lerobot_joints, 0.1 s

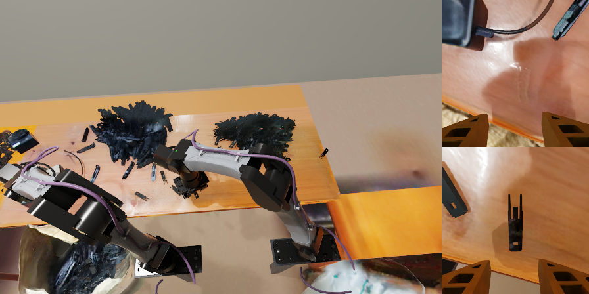R joints 58 123 99 -66 0 35, 213 129 49, -1 -2 -100, 40 -91 1, 33. L joints 61 103 75 -48 9 34, 208 541 84, 25 14 -96, 44 -90 -1, 37. Camera -117 47 826, 54 -3 -84, -7 -100 -2
{"right_j1.pos": 58.4, "right_j2.pos": 123.4, "right_j3.pos": 98.6, "right_j4.pos": -66.2, "right_j5.pos": 0.2, "right_j6.pos": 34.7, "right_grip.pos": 36, "left_j1.pos": 60.9, "left_j2.pos": 102.7, "left_j3.pos": 75.4, "left_j4.pos": -48.2, "left_j5.pos": 8.9, "left_j6.pos": 34.0, "left_grip.pos": 40}

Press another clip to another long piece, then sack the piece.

{"right_j1.pos": 58.4, "right_j2.pos": 123.4, "right_j3.pos": 98.6, "right_j4.pos": -66.2, "right_j5.pos": 0.2, "right_j6.pos": 34.7, "right_grip.pos": 36, "left_j1.pos": 49.6, "left_j2.pos": 119.0, "left_j3.pos": 97.4, "left_j4.pos": -65.0, "left_j5.pos": 4.0, "left_j6.pos": 45.3, "left_grip.pos": 40}
